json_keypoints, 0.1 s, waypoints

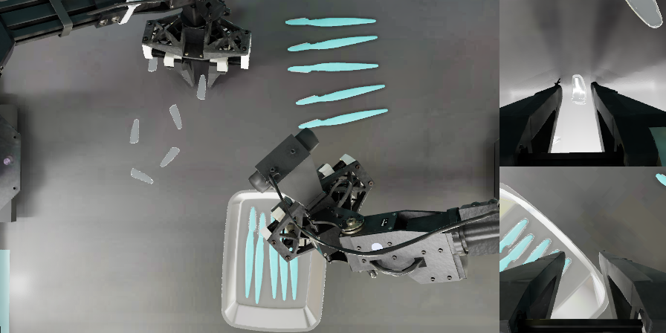R -37 -61 103, 24 26 -94, 67 -74 -3, 22. L 139 89 14, -40 4 -92, -10 -100 0, 22. Camera -12 -9 870, 1 2 -100, 1 -100 -2
{"right": {"points": [-65.6, -92.1, 215.4, -51.4, -45.5, 103.7, -23.0, -76.5, 102.3]}, "left": {"points": [186.2, 84.8, 124.5, 136.6, 68.7, 14.5, 140.6, 110.1, 14.5]}}

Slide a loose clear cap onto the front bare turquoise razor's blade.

{"right": {"points": [-33.0, -110.1, 215.8, -29.9, -58.9, 105.2, 4.2, -85.2, 102.4]}, "left": {"points": [186.7, 84.9, 124.4, 137.2, 72.4, 14.4, 140.3, 106.6, 14.5]}}
